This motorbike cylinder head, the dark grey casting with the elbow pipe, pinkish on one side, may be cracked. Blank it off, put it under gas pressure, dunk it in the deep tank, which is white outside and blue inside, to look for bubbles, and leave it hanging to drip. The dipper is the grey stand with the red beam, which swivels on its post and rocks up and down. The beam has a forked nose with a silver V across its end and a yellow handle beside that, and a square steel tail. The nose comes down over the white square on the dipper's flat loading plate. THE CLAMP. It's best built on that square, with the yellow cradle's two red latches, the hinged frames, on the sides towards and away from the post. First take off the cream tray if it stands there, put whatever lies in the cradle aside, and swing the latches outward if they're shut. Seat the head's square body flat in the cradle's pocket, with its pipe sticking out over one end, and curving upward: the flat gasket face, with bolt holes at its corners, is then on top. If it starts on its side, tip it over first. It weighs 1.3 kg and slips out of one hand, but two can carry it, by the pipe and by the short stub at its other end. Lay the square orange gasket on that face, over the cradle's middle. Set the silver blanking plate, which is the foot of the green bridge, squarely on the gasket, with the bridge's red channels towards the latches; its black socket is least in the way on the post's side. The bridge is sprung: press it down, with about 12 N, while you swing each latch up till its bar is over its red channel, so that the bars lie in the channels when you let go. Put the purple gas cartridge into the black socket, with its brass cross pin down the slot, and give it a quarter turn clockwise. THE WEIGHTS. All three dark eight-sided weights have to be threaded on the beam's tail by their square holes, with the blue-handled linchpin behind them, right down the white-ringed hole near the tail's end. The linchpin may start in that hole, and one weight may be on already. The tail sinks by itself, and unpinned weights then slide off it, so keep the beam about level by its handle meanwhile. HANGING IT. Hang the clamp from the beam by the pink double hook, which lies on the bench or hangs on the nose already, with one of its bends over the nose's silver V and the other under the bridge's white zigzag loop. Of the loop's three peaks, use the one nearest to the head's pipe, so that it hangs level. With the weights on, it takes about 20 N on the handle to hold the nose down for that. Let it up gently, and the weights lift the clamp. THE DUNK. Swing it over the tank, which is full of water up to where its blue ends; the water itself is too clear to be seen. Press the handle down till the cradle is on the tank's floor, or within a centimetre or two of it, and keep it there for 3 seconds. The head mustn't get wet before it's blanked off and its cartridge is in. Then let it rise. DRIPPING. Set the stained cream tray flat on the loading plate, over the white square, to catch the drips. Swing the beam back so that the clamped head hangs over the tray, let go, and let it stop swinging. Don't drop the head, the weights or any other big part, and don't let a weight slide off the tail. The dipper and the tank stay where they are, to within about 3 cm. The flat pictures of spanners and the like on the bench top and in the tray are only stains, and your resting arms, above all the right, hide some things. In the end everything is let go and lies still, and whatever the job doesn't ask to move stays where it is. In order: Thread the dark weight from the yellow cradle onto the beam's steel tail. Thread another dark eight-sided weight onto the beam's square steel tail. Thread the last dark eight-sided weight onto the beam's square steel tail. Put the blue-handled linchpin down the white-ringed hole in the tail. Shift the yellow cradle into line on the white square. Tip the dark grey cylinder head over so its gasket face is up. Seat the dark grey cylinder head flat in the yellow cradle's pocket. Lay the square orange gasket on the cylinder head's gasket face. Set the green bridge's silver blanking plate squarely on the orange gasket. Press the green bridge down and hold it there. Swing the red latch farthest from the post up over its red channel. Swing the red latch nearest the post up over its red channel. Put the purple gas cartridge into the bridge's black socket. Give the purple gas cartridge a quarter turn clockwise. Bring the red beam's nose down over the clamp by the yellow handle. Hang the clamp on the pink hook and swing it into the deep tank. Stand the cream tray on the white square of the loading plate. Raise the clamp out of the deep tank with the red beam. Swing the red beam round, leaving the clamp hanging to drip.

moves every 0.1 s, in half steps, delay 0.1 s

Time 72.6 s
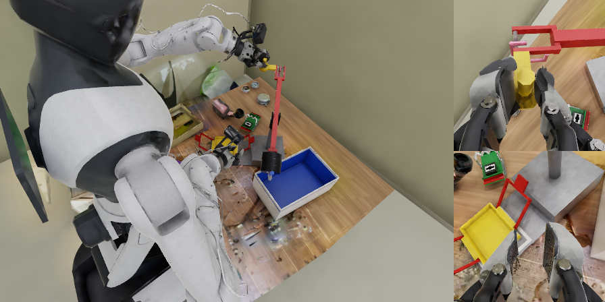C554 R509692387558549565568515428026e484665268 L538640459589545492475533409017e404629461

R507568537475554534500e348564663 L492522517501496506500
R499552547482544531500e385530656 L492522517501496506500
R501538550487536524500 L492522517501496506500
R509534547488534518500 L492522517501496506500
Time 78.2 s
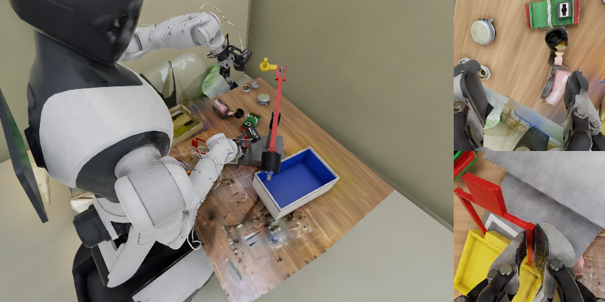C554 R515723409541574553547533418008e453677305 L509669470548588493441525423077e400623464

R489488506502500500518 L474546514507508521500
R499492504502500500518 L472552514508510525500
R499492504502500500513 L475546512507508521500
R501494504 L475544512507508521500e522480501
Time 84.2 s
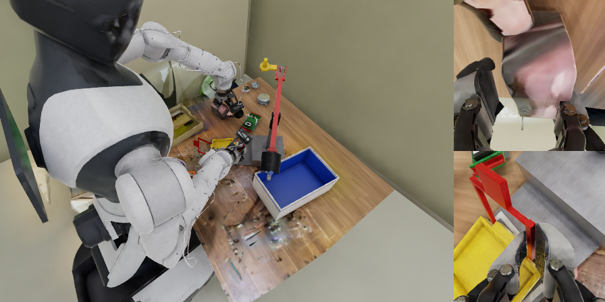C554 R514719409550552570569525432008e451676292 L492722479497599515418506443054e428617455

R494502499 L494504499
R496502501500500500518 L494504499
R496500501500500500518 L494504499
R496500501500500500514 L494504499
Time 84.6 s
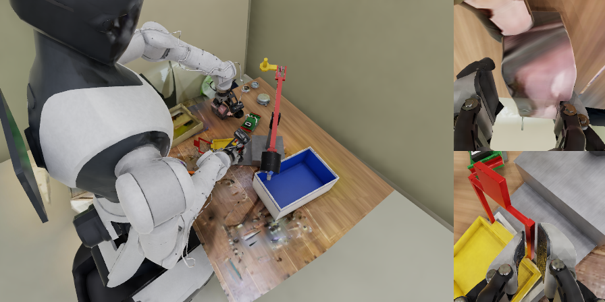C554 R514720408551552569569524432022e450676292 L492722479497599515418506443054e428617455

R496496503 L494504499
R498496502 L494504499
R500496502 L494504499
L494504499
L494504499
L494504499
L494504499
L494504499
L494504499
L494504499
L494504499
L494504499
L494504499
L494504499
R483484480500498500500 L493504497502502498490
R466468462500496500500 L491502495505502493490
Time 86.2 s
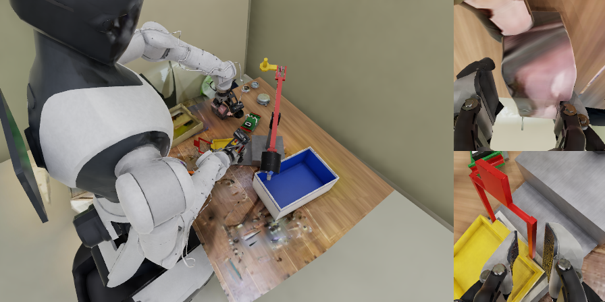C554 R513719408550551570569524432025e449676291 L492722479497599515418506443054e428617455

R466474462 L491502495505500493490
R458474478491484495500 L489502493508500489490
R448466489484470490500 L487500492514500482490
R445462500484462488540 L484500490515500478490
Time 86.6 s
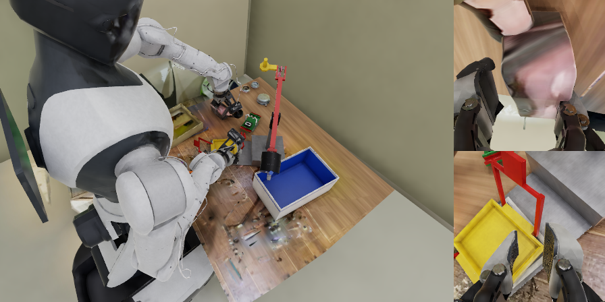C554 R506713403546553571575520437025e448675283 L491722478505598521419516443054e422615459

R450464505486464488540 L482500490515502478490
R459466512486464488531 L480500489517502475490
R460466516484464488512 L480500489519500475490
R473470520484464486500 L480500489517500475490
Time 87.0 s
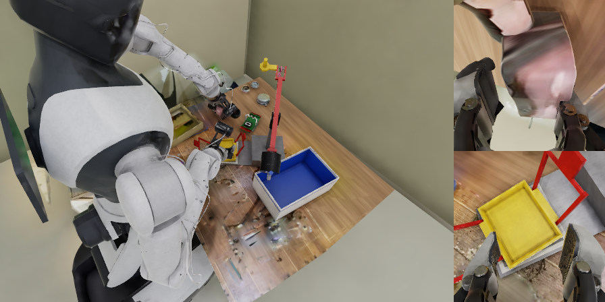C554 R495707404531558575590508457065e456675280 L489721477523592533424538447054e413614463

R477474525486464488500 L480500489517500475490
R491480534486464488500 L482502488517500475490
R495484539486464488500 L482502490517500477490
R509490547484466486500 L484502490515500478490
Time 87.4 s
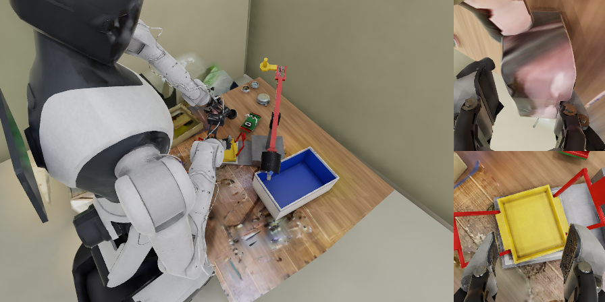C554 R490702409516564575598497482066e466676286 L486720475539581544433558454054e406616465

R516496554484466486500 L484502490515500478490
R523496559486466486500 L487504492515500478490
R527500561484466486500 L489504493515500480490
R526500557484468488500 L492506497507500491514e487520496
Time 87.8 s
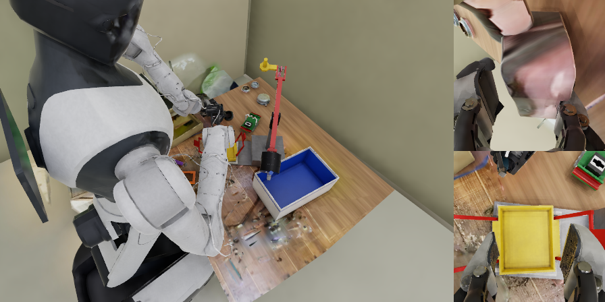C554 R492702421502573569598486512066e480675301 L483721473553566553445574462054e403620464

R523500549488474490500 L492506499498500502510e486510500
R520500538491478491500 L494506499495500505509
R511502519493488495500 L494504499493500509514
R509502507 L498502500492500511514
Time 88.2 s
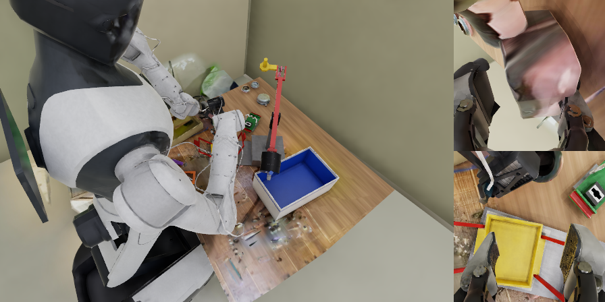C554 R495702428496576564595482527066e487672311 L481723472551569552442572461066e402622464

R502504500 L502498502488500516522
R502504498 L505494505486500518515
L509494509485498520522
L512498510485498522514
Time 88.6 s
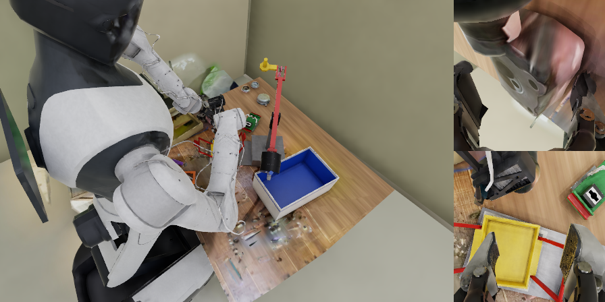C554 R495702429496577564594482528066e488671313 L479725471538582543432556453095e403619465

L507504507483500525518
L505506505485500522511
L505502507492500513507
L503502504492500511509
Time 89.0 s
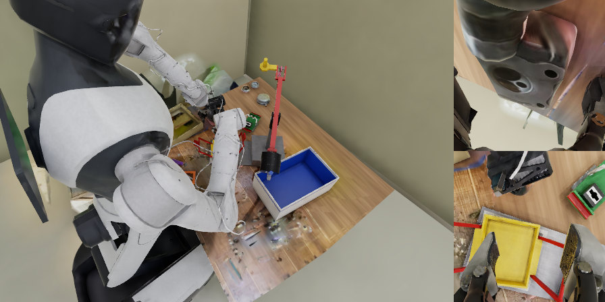C554 R496702429496577564594482528066e488671313 L479727471524591534424539448113e406617464

L496506501490498514508
L500506502490498514505
L502504502493500511500
L505500503e500508498
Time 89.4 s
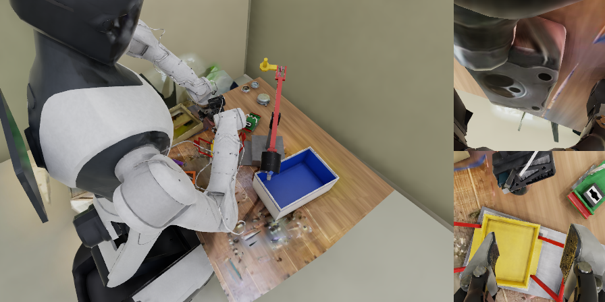C554 R496702428496577563594482528066e488671313 L478729470515595527421528446120e409617464

L503498506e494508501
hold
L499500504
hold
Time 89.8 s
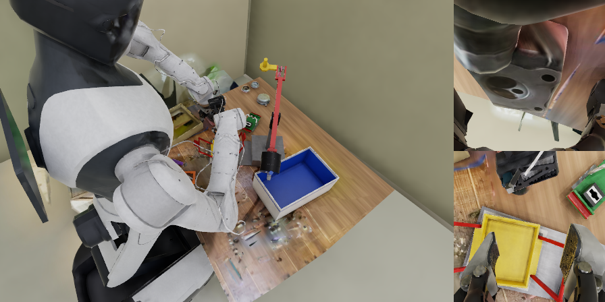C554 R496702428496577563594482528066e488671313 L479729470515595527421527446120e409618464

hold
R491508523502506512521 L501470504496500499500
R483516549505514521521 L499442504492502497500
R479516562508516527514 L503440510480502491500
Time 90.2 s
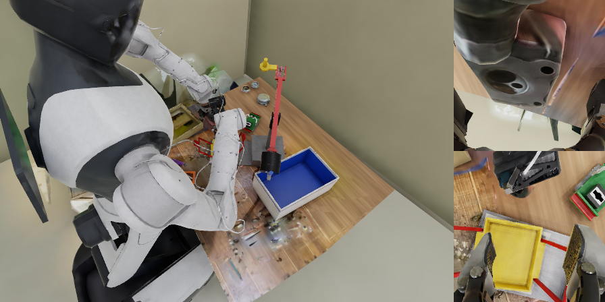C554 R494704433493576565597489523084e486671316 L478724471515596524420526445120e406616465

R480516559506514525500 L503458510472504488500
R491510538502510516500 L500478514483502492500
R491506534504508514500 L500486514485502494500
R491506536504510516500 L503490506481504493500
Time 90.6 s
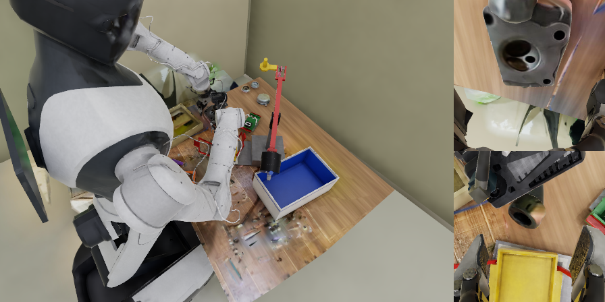C554 R491707441488573567599501516086e482670322 L478719471521597508420521444120e399611467

R489508534504510514500 L498490516483502494500
R492504525503506510500 L500492512487500496500
R498502512503504506500 L502492512481502493483
R501498506 L500490514470504490483
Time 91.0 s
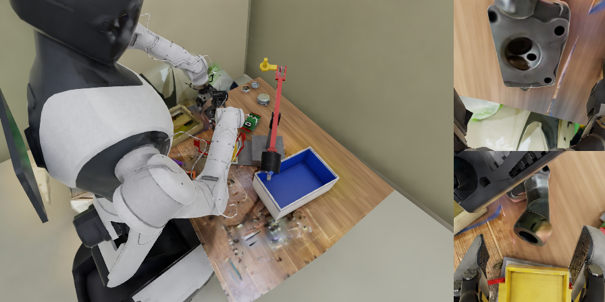C554 R489708446486571569599508512086e481669325 L478717473525597494420518443115e397611467

R503496504 L496496517481500495489
R500498502 L494498517485500494500
R500498502 L499496506477504491500
R500496502 L496498515479502495500
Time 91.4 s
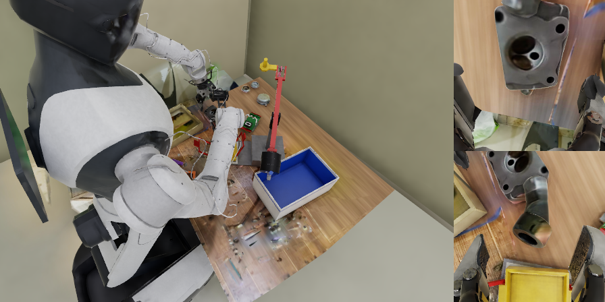C554 R489708446486571569599508511086e481669326 L477715475530593477419513442104e397612467

L498500514479502495500
L499498510475504492500
L496500515481502495500
L493504511492500499500
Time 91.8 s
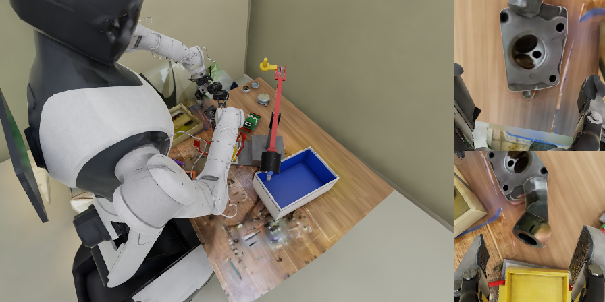C554 R489708446486571570599509511086e480669326 L477715478534586463418508443104e400614466

L498504500
L500504498
L499502496
hold
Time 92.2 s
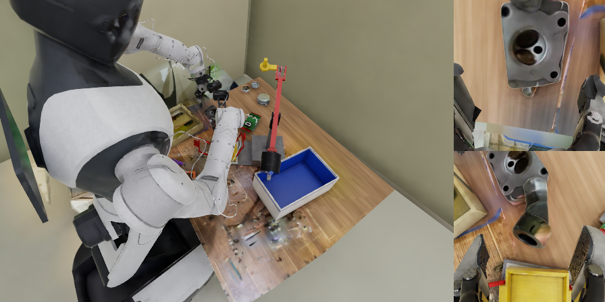C554 R489708446486570570599509511086e480669326 L477715479534586462418507443104e401615466

hold
hold
hold
R497526507498502500500 L501526496500504500500
R493546511 L503548493500506502500
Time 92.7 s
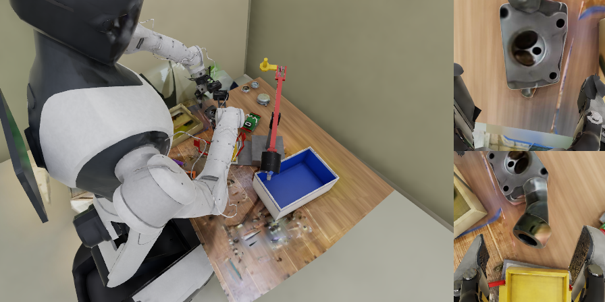C554 R489708447486570570599509510086e480669326 L477716478534586462418507443104e401616466

R493544507 L501544492
R495536507498502498500 L501534496
R497532508 L504528497
R495532505 L503528495
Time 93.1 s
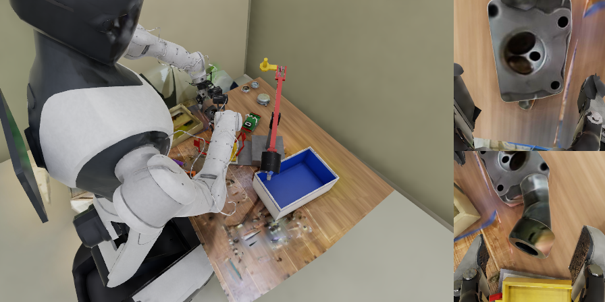C554 R488716449488571570599509509086e479669327 L478723477532586461417506445104e406620464

R499524504 L501520496
R499518504 L500510498e518498495
R499516504 Le516492498
R499516504 L501498504
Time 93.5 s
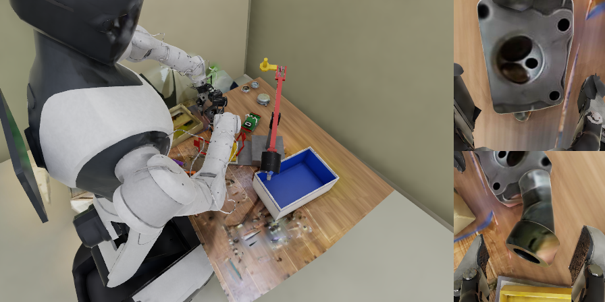C554 R488720449488571569599509508086e479669328 L477727476532586461417506444104e408622462

R499514504 L505498503
R499514504 L504498501
R498514502 L504498501
R500510500500500500460 L502498500500502500460
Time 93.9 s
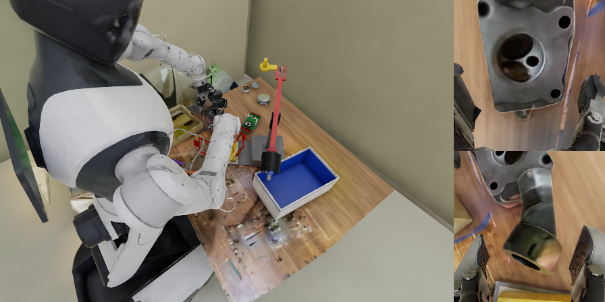C554 R487723450488571569599509508086e479668329 L478727476532586461417506445104e409622462

R500504500500500500460 L502498502500502500460
R500502500500500500460 L502500502500500498460
R494502501500498500460 L504498501500500498460
R494502501500498500460 L504498501500500498460
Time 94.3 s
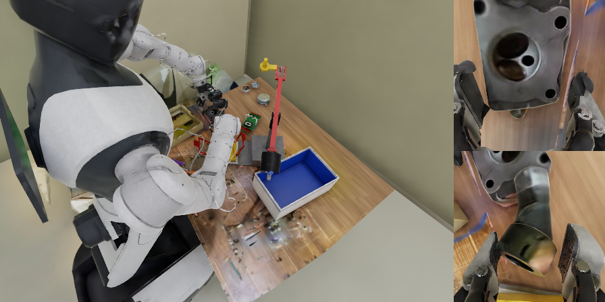C554 R488724450489571570599508507062e479668330 L477727476531586461416505446085e410622462

R494502501500498500460 L504498501500500498460
R494502501 L504498499
R494502499
R494502499
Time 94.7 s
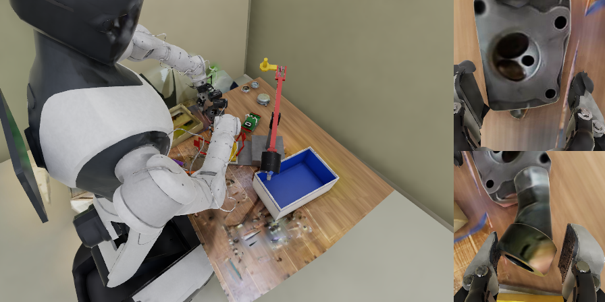C554 R488724450489571570599508508062e479668329 L477727476531586461416506446085e409621462

R494502499
R494502499
R494502499
R496502501
R496502499
R495484497 L504480497
R495466495 L505462495
R501452478500504500490 L513450478500504498490
R506448461502510500490 L523446462500508498490
R504458443502514502490 L525454446500512498490
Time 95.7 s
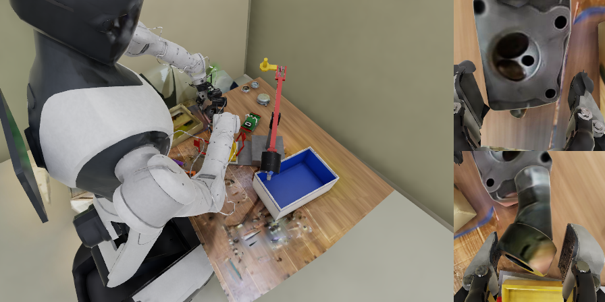C554 R488719446490572568599508506062e478670326 L477722473530587460415505448085e406617464

R505462437504514499490 L526458440499512496490
R505476461504508499490 L521472461499508496490
R506476461502508500490 L523472460497508496490e512472502
R506472447502512500490 L525468448497510496490e516468502
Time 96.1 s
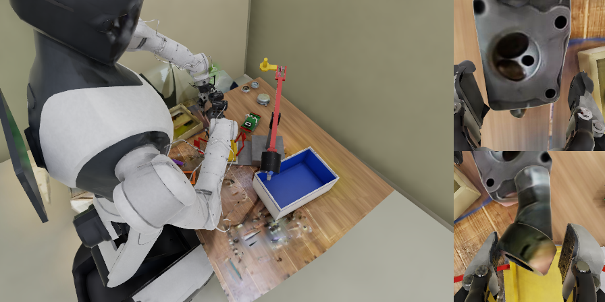C554 R488713435495572569600508499062e475674314 L480717462526587458411505454085e405612466

R505478461502510500490 L521474463500508498490
R504482459502510502490 L520478459500508498490
R506480443502512500490 L524476442500512498490
R508480428502514500490 L530476429497514496490
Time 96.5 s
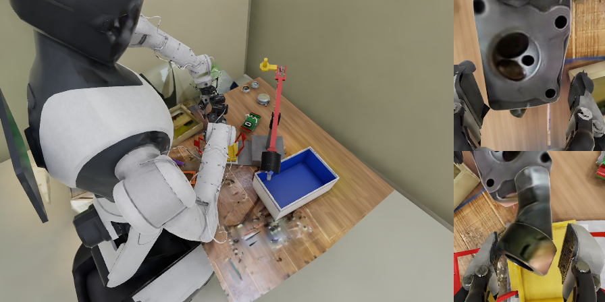C554 R489711426499572569599508492062e472676306 L482714454523587457409505460085e407608466

R508482428502514500490 L530478429497514496490
R506490428502516500490 L528486427499514496490
R506494428502516500490 L528490427499516496490e537488489
R506498428502516500490 L528496425498516498490e542492486
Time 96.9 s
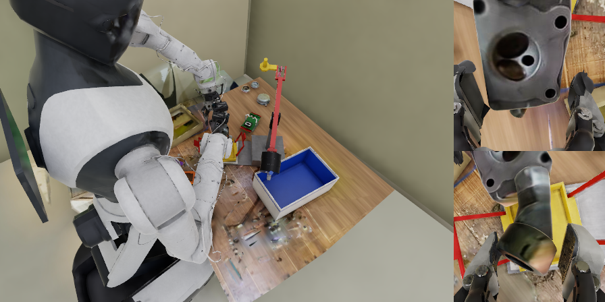C554 R490709412507572569598508482062e468677292 L486712440520587455405505469085e411607465

R506500432502514500490 L529496431498514498490
R504500459502508500490 L520496455498508498490
R503500465502506500490 L517498461498506498490
R503500465502508500490 L516498459498508498490
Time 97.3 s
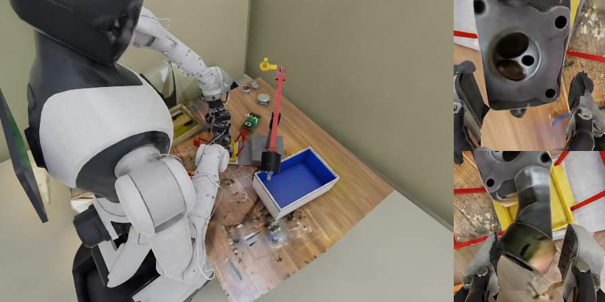C554 R491710400512571569596508474062e464675280 L489713428515587453403505477085e418607462

R503500463500508500490 L518498457498508498490
R504500471500506500490 L515496465498506498490
R504496485 L513494480e519488491
R503500490 L512498484e519488491
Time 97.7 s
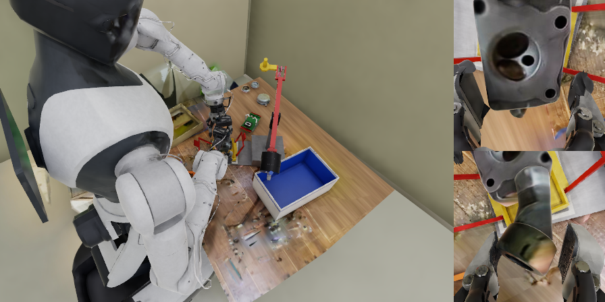C554 R491711394515572568595508470062e462674275 L491714422513587452402505481085e422608460

R503504492502504500490 L512500486500502498490
R503504492 L512502486
R503504492 L512502486
R503504492 L512502486497502496490
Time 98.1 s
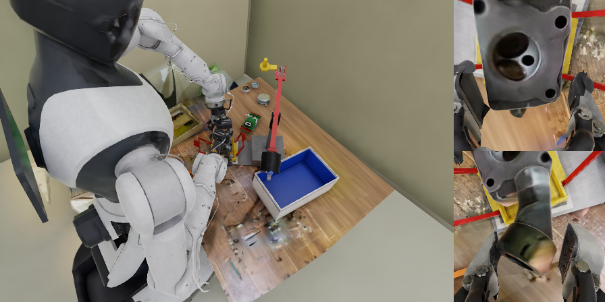C554 R491713392516572568595508469062e461673273 L491716420513587453402505483085e424608459

R503504492502502500490 L512502486
R503504493 L510500488
L509498491
L509494495e509494495
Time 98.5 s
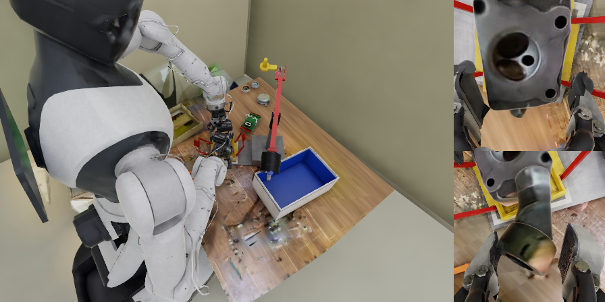C554 R491714390516572568594508468062e460672271 L491718418513587452401505484085e426609458

R502496502 L510492497e509492495
R503494504 L510492497
R503494504 L510492497
R502494502 L510492497
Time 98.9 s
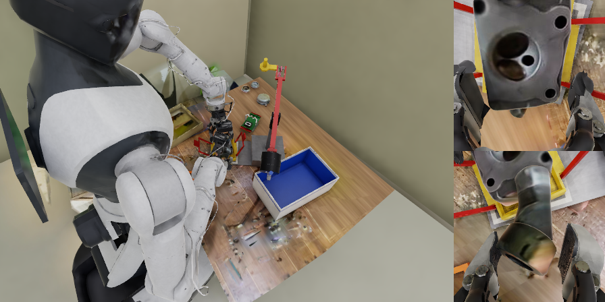C554 R491714390516572568594508468062e460672271 L492718418513587452401506484085e426608458

R502494502 L510492497
R500496502 L508492497
L506494497
L506494497
R502508500 L507504495
R504516499502502500490 L509512495
R502516498 L509512493
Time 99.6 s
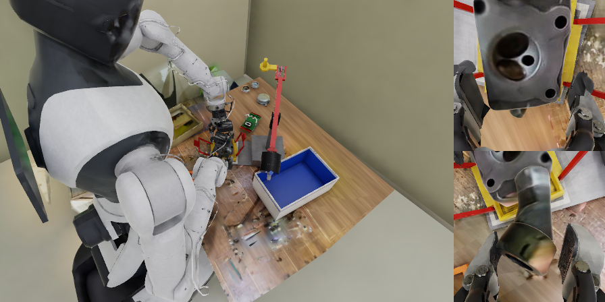C554 R492715390517571568594508468062e460672271 L492718418513587452401506484085e427608457

R500514498 L505510493
R500514498 L505510493
R498514498 L505510493500500500490
R498514498 L505510493
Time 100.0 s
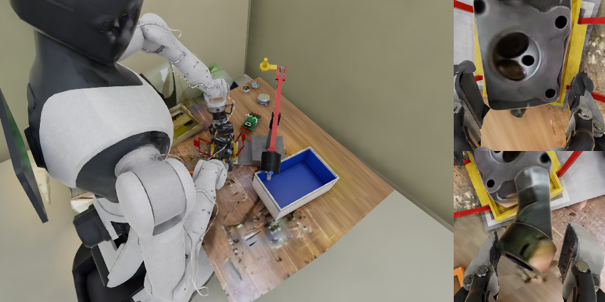C554 R492718390518571568594508467062e460672270 L493721418513587453401506484085e428611456

R498514500 L503510495
R496514501 L501510496
R496510501 L501506496
R496506501 L501502496
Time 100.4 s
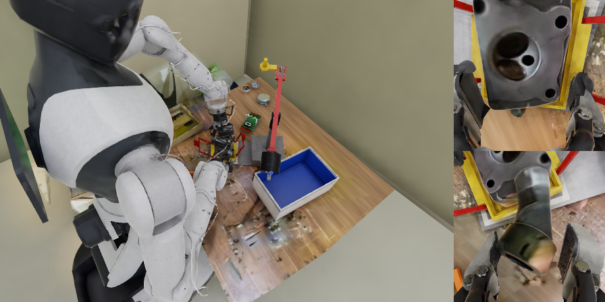C554 R493719390518571568594508467062e460672270 L493723418513587453401506484085e429612456

R496504501 L501498496
R496504501 L501498496
R496502501 L501498496
R496502501 L503498495
R496502501 L503498495
R496502501 L503498495
R496502501500498500522 L501498496498500498514
R496502501500498500522 L501498496498500498513
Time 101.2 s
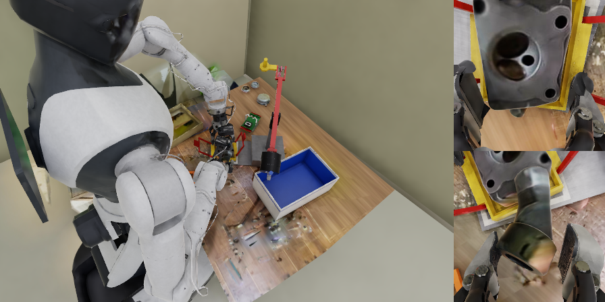C554 R493720390518571568594508467062e460672270 L493723418513587453401506484085e429612456

R496502499500500500519 L501498496498500500511
R503506495498500500505 L490506501
R501504496 L492506503
R503504495 L492506503
